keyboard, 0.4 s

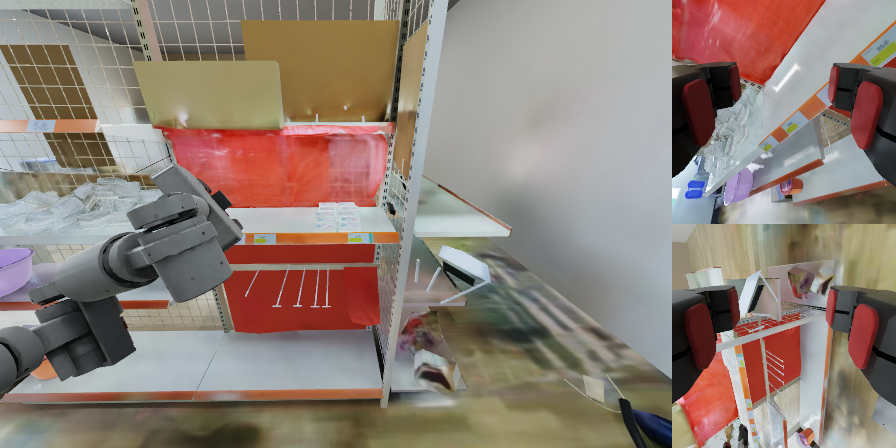R 510 238 124, 2 64 77, -4 77 -64, 106. L -344 235 630, -34 33 88, 52 84 -11, 106. Base. Head 0 24. Camera 377, 0 41 91, 100 0 0

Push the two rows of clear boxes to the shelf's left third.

B 12 -16 -2.2
